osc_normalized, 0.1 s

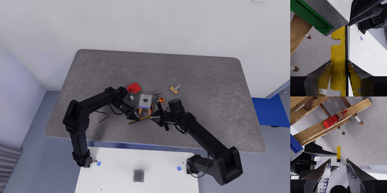R 244 -64 135, 21 76 -62, -65 -37 -66, 22. L 240 16 109, -40 -78 -47, -69 -8 72, 25. Camera -108 -41 973, 50 3 -86, 5 -100 0

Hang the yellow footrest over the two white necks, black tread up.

[0.007, 0.016, -0.013, 0.000, 0.000, 0.000, 0.53, -0.001, 0.001, -0.002, 0.000, 0.000, 0.000, 1.00]
